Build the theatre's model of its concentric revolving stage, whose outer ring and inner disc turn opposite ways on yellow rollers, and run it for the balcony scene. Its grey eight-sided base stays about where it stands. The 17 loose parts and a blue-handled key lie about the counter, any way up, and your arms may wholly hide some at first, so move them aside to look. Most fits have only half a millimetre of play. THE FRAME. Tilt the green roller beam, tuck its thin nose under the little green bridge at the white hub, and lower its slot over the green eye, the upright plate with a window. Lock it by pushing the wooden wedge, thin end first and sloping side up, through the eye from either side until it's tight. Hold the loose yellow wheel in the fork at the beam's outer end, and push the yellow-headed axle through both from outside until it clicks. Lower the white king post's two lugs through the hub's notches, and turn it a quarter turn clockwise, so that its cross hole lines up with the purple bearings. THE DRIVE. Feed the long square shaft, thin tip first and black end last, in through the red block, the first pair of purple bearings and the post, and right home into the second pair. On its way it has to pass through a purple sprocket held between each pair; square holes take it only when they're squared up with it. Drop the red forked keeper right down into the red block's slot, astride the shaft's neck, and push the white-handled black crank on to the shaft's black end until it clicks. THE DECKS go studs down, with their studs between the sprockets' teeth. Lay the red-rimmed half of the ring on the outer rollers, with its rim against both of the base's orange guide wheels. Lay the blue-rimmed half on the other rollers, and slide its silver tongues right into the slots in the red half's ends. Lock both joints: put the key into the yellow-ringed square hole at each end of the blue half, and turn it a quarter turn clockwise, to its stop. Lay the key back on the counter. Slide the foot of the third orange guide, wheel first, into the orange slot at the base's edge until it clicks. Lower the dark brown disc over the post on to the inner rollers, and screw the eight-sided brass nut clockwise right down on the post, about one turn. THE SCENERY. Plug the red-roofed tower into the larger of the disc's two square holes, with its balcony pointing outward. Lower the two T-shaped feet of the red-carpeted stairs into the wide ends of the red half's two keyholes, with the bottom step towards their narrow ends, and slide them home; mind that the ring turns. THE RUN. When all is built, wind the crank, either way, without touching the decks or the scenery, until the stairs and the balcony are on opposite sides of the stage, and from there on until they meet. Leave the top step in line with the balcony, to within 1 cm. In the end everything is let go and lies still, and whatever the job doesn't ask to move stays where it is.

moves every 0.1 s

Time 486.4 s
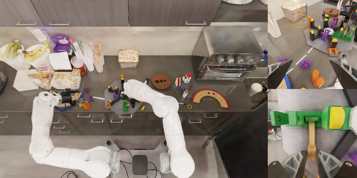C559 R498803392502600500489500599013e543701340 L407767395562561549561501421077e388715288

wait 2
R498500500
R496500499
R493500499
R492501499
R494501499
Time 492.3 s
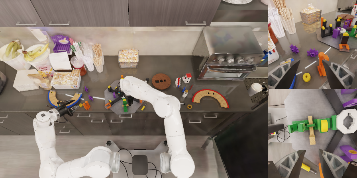C559 R496790391503600502501498600024e546696338 L395781387553544573578509438045e392752267

R523499496504516498500 L489526494507486496500
R524500495504517499500 L490528494505485496500
R523500494503517500500 L492529494503485495500
R521499496504516500500e513487494 L495529494503485495500
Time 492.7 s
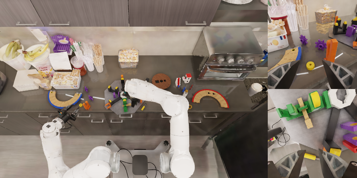C559 R505791389506600507526492596024e555693338 L390793385537535586591507458045e400764258

R518500495504515499500e506484492 L498533494501485495500
R521500498504515497500 L501535493499486494500
R513501497502510499500 L502522496499492496500e517517493
R513500498503511500500 L502508498e508509499
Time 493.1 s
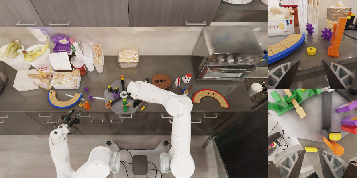C559 R512791388509599511544486589024e557688335 L390804383525534591596501473045e408771252

R516500497504515500500e491480486 L500498501
R518500496505516499500e483475482 L499498501
R520500498506516497500
R517502496505516498500
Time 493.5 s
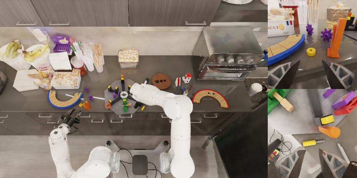C559 R518792387512598515564481574024e553681330 L390804383525534591596501473045e408772252

R515501496506516499500e480484484
R513501496506516500500e479485483
R514501497506516499500
R511501496506516499500
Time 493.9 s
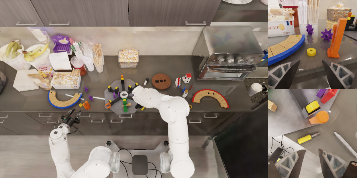C559 R523793385516597520581476554024e548676325 L390803383525534591596501473045e408772253

R508501496506516500500
R506501496506516501500
R505501496506516501500e568526531
R499503493506516503500e599558548
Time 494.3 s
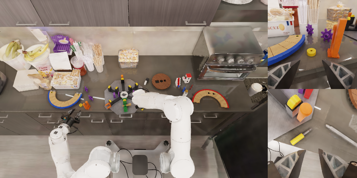C559 R526794384522594526590470532024e555679328 L390803383525534591596501473045e408772253

R495503492506519506500e579560538
R495501492506520506500e548549523
R492502492505517506500
R490502494506515504500
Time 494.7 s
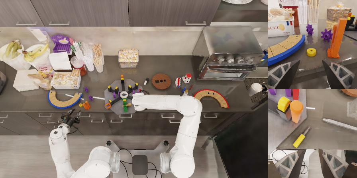C559 R525794382524593529596474503024e574696338 L390803383525534591596501473045e408772253

R491502495507515503500e501518508
R490502495507515504500
R489501495506514504500
R488501496507514503500
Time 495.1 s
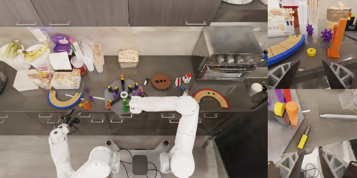C559 R522795380527590533595480478024e572701340 L390803383525534591596501473045e408772253

R487502496508514503500e491515507
R486502496507513503500e491516507
R486502496505511504500
R488500498505509503500
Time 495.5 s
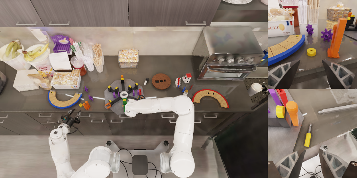C559 R517796379530588536590487458024e568705342 L390803383525534591596501473045e408772253

R493500499503505502500
R493500499502503501500
R493500500503505502500
R491500499504506502500
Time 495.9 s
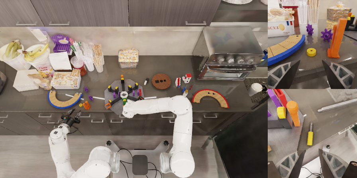C559 R515796379531587537586491450024e566706343 L390803383525534591596501473045e408772253

R492500499504506502500
R492500499503504501500
R495499500
R497499500
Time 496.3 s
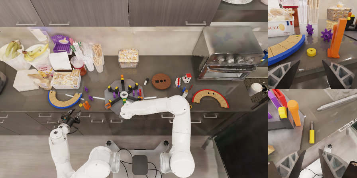C559 R513796378532587538584493446024e563706343 L390803383525534591596501473045e408772253

hold
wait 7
L503504510
L505507518501500499500
L506507517
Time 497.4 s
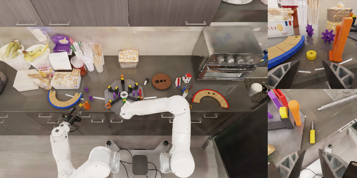C559 R513796378532586539584493446024e563706343 L391805388525533591596500473045e408773256

L504506513
L504505512
L504505510
L503504508
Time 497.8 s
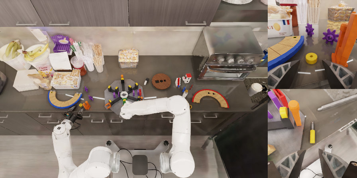C559 R513796378532586539584493446024e563706343 L392807393525533591596500473045e407774260

L502503506
L502503506
L502503506
L503503507
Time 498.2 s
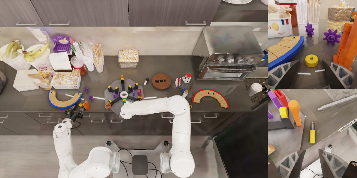C559 R513796378532586539584493446024e563706343 L393807395525533591596500473045e407775262

L502503506
L502502503
hold
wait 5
R504509505500500500507
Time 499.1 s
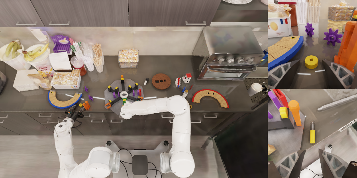C559 R513796379532586539584494446026e563706343 L393808396525533591596500473045e407775264

R507517508500500500507
R509518507
R508514505
R506512505
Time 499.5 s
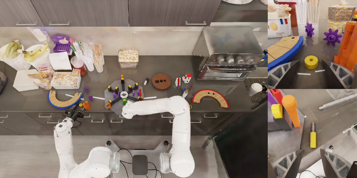C559 R515802381532586539584494446030e564710344 L393808396525533591596500473045e407775264

R505511504
R505509503
R504507502
R504506502
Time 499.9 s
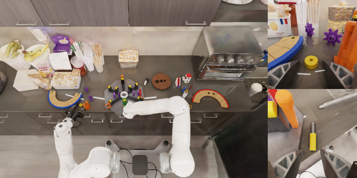C559 R517805383532586539584494446030e564711344 L393808396525533591596500473045e407775264

R504507503
R504507503
R503506502
R502504501
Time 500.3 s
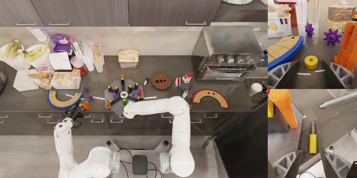C559 R517807384532586539584494446030e564712345 L393808396525533591596500473045e407775264

R502502500
R502501500
R502501500
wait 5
R500501500500500500470 L500500500501500500460
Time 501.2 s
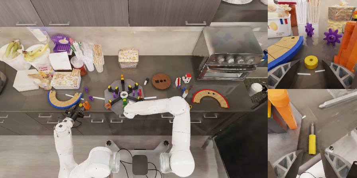C559 R518808384532586539584493446023e564713345 L393808396525532591596500473038e407775264

R500501500500500500470 L500500500501500500460
R500500500500500500484 L499501499500500500470
R500500500500500500489 L499501499500500500476
R500500500500500500489 L499500499500500500476
R500500500500500500489 L499500500500500500476
L499501500
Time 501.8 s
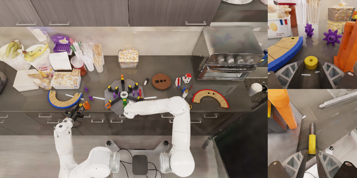C559 R518808384532586539584493446012e565712344 L393808396526532591596501473025e407775263

L499501500
R500486500 L500485499
R500471500 L500469499
R503469499501498504490 L497464500501501506490
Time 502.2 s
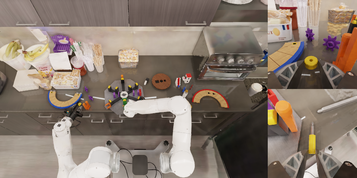C559 R518801383531587539584494446012e568709343 L393801396525533591596501473025e406773262

R509476496501495507490 L494471499501502511490
R517487492501493510490 L491479498500503514490
R519494490502491513490 L490482498500503516490
R518497487502490514490e563511477 L492483498501504517490
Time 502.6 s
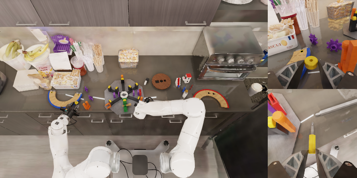C559 R524796380512589544590509458012e586707337 L389793395521538590593522469025e402767260

R515498487502491514490e559514473 L493483498501505519490
R507499485502491514490 L496484500501505518490
R502498485502491514490 L499484502501506516490
R495499485502491514490 L501485502501506516490
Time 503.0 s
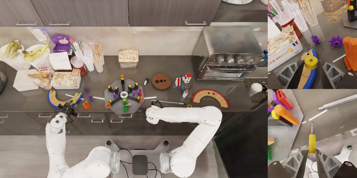C559 R525796374487587547592529472012e605711326 L387788394517543589582545463025e398761259

R489499485502491514490 L502484503501507517490
R480499484502490513490 L506484504501508517490
R475499485503490513490e508501491 L508484505501508516490
R470499486503491513490e500497499 L512487504501508515490
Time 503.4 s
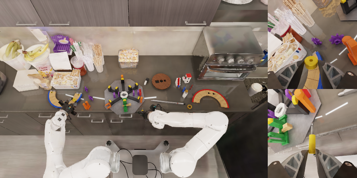C559 R515795368462580547586549487012e612715321 L388782396515546587564563456025e395756260

R469499488503492511490 L513487505501508514490
R476499492502494508490 L510491504500506509490
R475501491502494507490 L511491504501507509490
R469499491503493509490e485494514 L514492504501508511490
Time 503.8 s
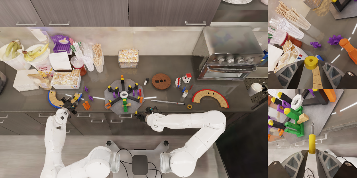C559 R503794365447571546579561498012e610716323 L392779397516548586548572451025e393752262

R470500491502494508490e482490515 L514492505501507509490
R472501494502495506490 L515493505501507509490
R467500493503494508490 L517494504501508510490
R466499493503494508490 L518494504501508509490
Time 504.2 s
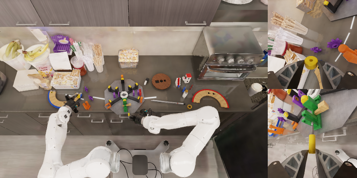C559 R490794362435563543572569507012e603715329 L398776399518549585532579447025e391748264

R481500496501497504490e481490512 L522495505500510510490
R494499499e486483507 L527495505501512512490
L532497505501513513490
L535499504501514513490
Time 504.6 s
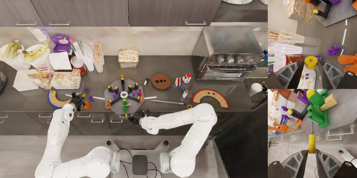C559 R487794361433561542570571508012e599713332 L409775401523552582509583445025e389743267

L538499503501515512490
L538501502501515511490
Re495492501 L524501501500509507490
Re495491501 L524502500500509506490
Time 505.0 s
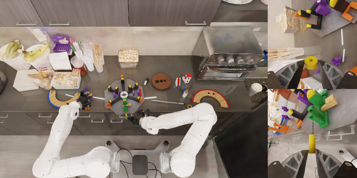C559 R487794361433561543570571508012e598712332 L421775402529555578488583446025e387738272

L533503500501512508490
L524502499501509506490
L524503497500509505490
L532505496501512507490
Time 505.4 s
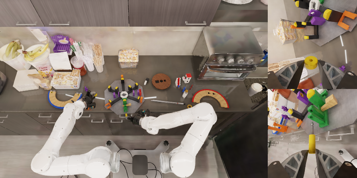C559 R487794361433561543570571508012e598711332 L432776402535557574472582450025e387732276

L530504496501511506490
L530506494500511505490
L534507493501512506490
L532507493500511505490
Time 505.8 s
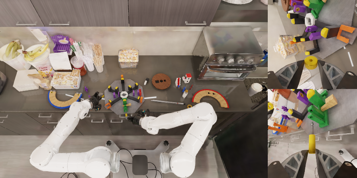C559 R487794361433561543570571508012e598711332 L444778400541559569458580457025e387726281

L531507492500512505490
L534507492501513505490
L531508492500511504490
L530508490500511504490
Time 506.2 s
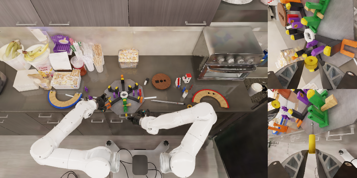C559 R487794361433561543570571508012e598711332 L457781397548562563446577466025e388719288

L533508487501512504490
L532508487500512504490
L532508486500512504490
L533507485501512503490
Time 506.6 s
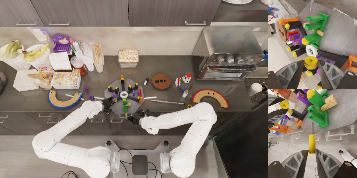C559 R487794361433561543570571508012e598711332 L469784392554564555436574477025e390713295

L531506484501512502490
L519504490500507502490
L516503492500506501490
L517502492501507501490
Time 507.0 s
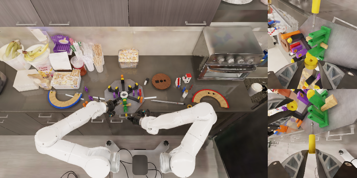C559 R487794361433561543570571508012e598711332 L478786388558565549432572485025e392710300

L516503491500506501490
L514502492500505501490
L512501494500504501490
L509500496501503500490
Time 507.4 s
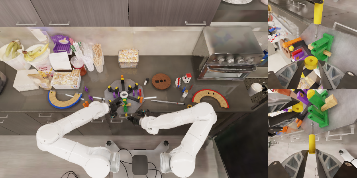C559 R487794361433561543570571508012e598711332 L482788385560566546430571489025e394709303

L508500496501503500490
L508501495
L508501496500503500490
L508501496500503500490
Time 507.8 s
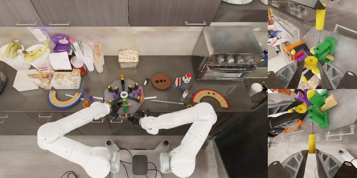C559 R487794361433561543570571508012e598711332 L485788384561566544430571492025e394708304

L505500498
L503499498
L502499498
L502499499e502496502
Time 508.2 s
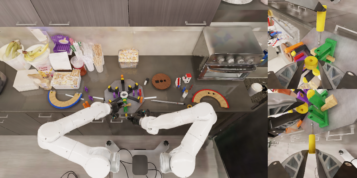C559 R487794361433561543570571508012e598711332 L486788384561566544430571492025e395708305

Le502496502
hold
hold
hold
L501502499499502500490
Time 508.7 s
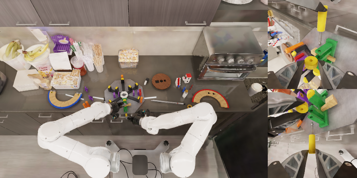C559 R487794361433561543570571508012e598711332 L486788383562566543430571493025e395707305

L502505499498504500490
L500506501
L499505502
L500504501
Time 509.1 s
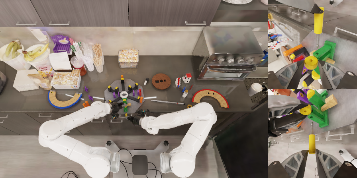C559 R487794361433561543570571508012e598711332 L486790383563567540430571494025e396707307

L500505501
L500506501
L500507501
L500505500
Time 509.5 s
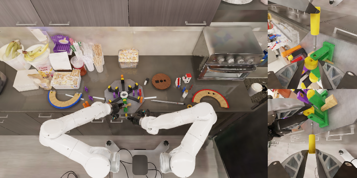C559 R487794361433561543570571508012e598711332 L486793383563566540430571494025e397707308

L499506500
L499507500
L499507500
L500503501
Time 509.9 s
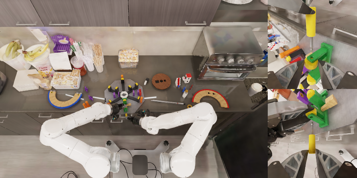C559 R487794361433561543570571508012e598711332 L486795383563566540430571494025e397708309

hold
hold
hold
R499500503
R498500505
